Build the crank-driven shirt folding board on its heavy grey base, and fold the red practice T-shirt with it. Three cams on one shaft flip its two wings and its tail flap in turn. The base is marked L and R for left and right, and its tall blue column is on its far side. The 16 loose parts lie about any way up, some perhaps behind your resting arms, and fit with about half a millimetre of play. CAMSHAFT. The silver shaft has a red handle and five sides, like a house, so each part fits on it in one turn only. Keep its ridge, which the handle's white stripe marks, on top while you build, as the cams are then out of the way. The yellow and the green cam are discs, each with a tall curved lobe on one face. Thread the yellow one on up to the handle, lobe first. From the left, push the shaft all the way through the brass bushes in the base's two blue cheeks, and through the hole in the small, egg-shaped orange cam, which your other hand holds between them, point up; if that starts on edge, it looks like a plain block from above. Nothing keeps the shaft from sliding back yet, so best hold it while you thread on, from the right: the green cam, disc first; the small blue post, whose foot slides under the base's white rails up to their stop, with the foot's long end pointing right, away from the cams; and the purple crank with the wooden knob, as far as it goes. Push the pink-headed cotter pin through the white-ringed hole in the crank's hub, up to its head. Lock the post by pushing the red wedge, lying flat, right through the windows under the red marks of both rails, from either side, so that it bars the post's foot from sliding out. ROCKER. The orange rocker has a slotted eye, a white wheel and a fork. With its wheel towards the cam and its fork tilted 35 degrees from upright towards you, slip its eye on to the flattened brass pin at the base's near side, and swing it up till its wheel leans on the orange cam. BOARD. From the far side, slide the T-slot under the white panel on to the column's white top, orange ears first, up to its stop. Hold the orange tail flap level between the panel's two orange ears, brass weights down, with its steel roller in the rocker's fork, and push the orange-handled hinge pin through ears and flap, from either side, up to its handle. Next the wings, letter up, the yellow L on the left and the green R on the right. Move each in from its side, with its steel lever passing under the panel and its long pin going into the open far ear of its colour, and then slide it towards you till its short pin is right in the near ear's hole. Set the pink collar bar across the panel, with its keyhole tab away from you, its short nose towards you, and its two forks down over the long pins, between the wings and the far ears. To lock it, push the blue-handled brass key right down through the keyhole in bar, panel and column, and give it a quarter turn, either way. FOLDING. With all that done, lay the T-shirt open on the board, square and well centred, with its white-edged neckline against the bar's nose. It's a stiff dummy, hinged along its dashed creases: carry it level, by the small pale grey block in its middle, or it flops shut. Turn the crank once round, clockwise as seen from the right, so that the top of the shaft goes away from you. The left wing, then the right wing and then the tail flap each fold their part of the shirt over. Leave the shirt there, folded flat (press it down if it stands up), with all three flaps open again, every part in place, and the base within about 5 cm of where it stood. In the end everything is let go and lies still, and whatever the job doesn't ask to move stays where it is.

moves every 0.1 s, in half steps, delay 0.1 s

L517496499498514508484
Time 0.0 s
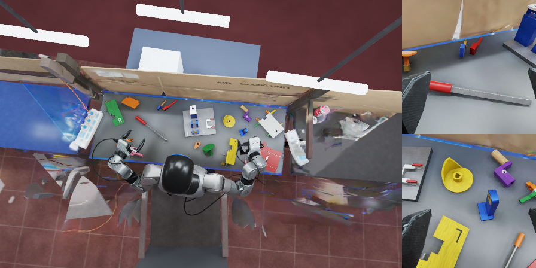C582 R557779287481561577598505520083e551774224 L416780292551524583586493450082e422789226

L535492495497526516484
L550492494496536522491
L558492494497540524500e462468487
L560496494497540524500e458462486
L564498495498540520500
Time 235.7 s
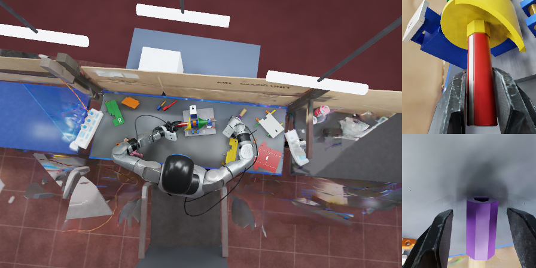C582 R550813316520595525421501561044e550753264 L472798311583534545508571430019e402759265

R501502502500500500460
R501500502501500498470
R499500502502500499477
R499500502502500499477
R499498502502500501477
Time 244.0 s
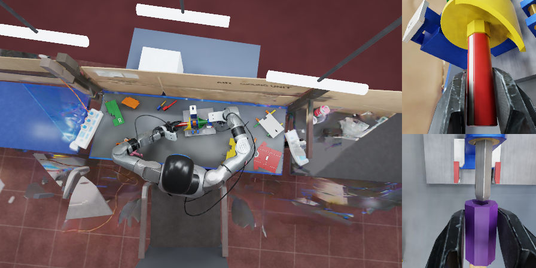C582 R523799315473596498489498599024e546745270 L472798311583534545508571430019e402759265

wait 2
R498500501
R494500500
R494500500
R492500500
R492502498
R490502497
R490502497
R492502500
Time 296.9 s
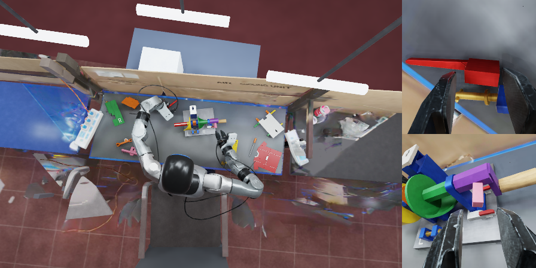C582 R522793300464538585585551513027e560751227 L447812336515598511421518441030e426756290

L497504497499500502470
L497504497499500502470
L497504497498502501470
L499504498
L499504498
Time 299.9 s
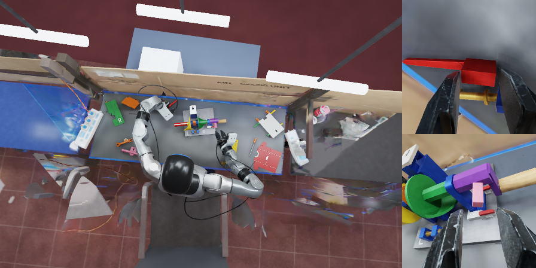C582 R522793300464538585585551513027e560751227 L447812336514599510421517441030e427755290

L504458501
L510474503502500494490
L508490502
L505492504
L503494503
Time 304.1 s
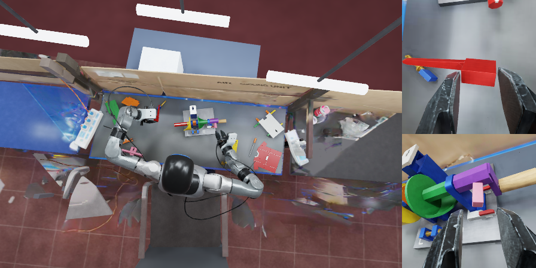C582 R522793300464538585585551513027e560751227 L439782308560580499507493400030e402738264

L512492435465482484490e490490468
L510496457476488489490e495494480
L507500477487496496490e498498493
L503504490494500498490
L499504498
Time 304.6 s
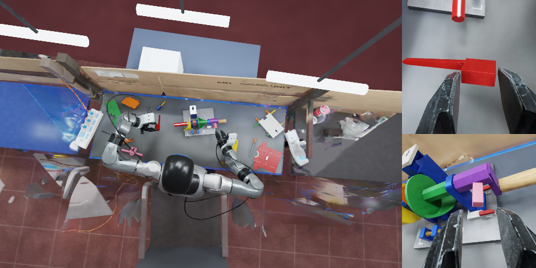C582 R522793300464538585585551513027e560751227 L441781302565576493513480403030e401736260

hold
L496504499
L496504499
L496504499
L496504499
L496504499
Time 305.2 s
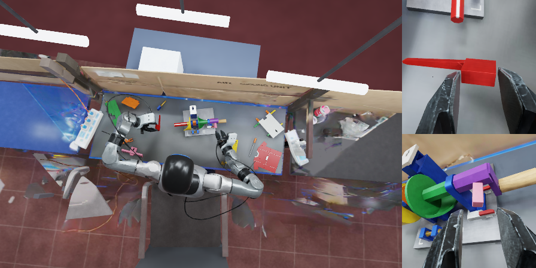C582 R522793300464538585585551513027e560751227 L441781301565576493512480403030e401737260

hold
hold
hold
hold
L499512502501494511490
L499524504502490521490
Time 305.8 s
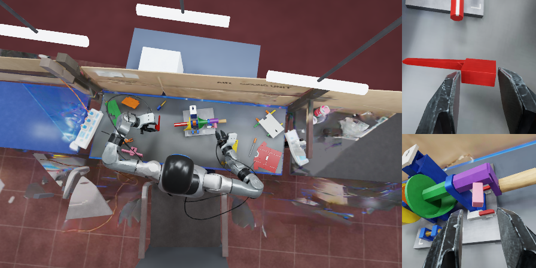C582 R522793300464538585585551513027e560751227 L440781302565576494514480403030e401737260

L497532503502486530490
L496534505503484532490
L496534507503484532490
L496534507503484532490
L494534507503484532490
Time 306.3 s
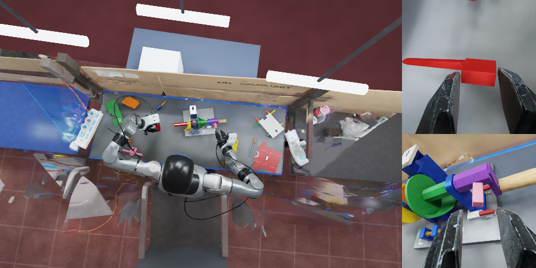C582 R522793300464538585585551513027e560751227 L440789303547588501528486405030e401737262

L493534504503484532490
L495532503503484532490
L494532505503484532490
L495532503503484532490
L491532504503484532490
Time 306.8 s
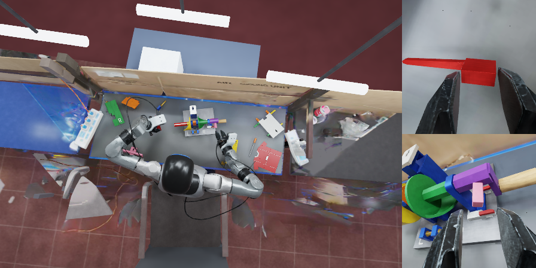C582 R522793300464538585585551513027e560751227 L440797304522597508542498409030e405739270

L491530502503484532490
L493530502503484532490
L489530501502482530490
L491526502501484525490
L491518502500488521490
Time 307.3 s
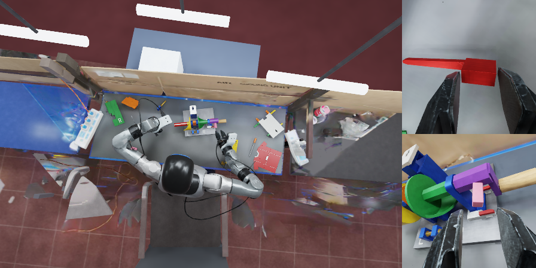C582 R522793300464538585585551513027e560751227 L439803305502599512550509414030e410741278

L492514500500492515490e515490515
L490514497500496508490e507484504
L493516496
L493516494
L496512499
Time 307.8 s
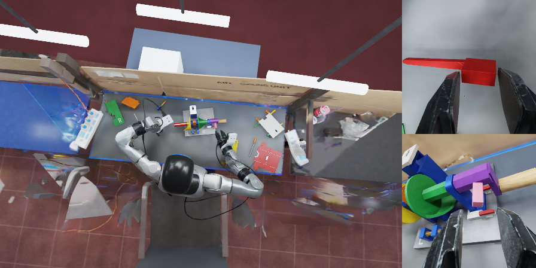C582 R522793300464538585585551513027e560751227 L439806305496599512553512416030e412741281

L496512499
L498510499
L498504501
hold
L496500501
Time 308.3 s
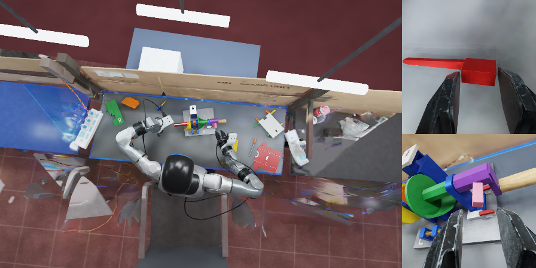C582 R522793300464538585585551513027e560751227 L439807305497599511553511416030e412742281

L496500501
L496500501
hold
hold
hold
hold
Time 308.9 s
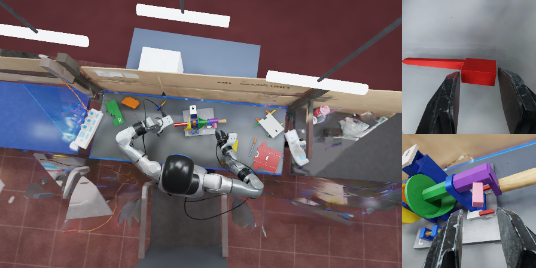C582 R522793300464538585585551513027e560751227 L438807305496599512553512416030e412742281

hold
L500506500
L500510500
L502514501
L502512499
L500512500
L498512499
L501512498
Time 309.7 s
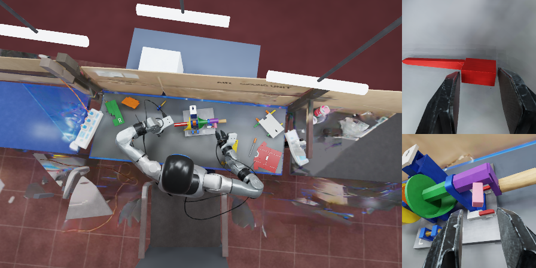C582 R522793300464538585585551513027e560751227 L438809305495599512552513416030e412743281

L501510498
L501508498
L500506500
hold
hold
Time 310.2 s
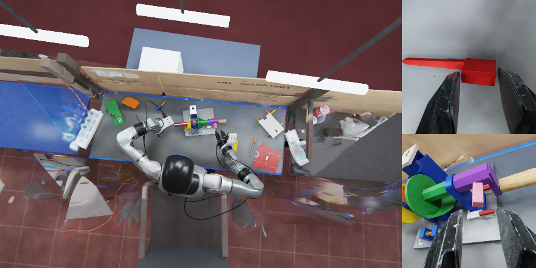C582 R522793300464538585585551513027e560751227 L439811305496599512552512416030e412744281

hold
hold
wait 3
L500500500500500500517
L500498500500500500517
L501484498500500500515
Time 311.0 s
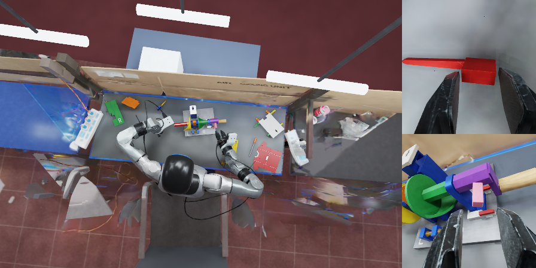C582 R522793300464538585585551513027e560751227 L439811305496599512552512416043e412743281

L501468496
L504450493
L505440489
L499434475496500493490
L491430460492500485490e473454455
